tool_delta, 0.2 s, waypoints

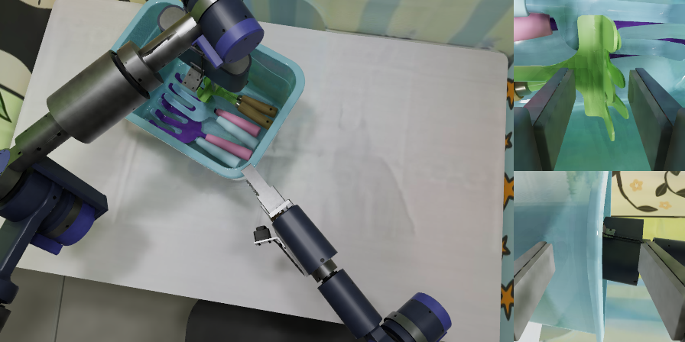R -32 600 120, -60 9 80, -6 -100 7, 50. L -126 704 341, -13 99 8, -83 -16 54, 30. Camera 780, -4 98 22, 100 4 0

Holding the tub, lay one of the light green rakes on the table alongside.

R499499504500500500460 L501501504500500498470
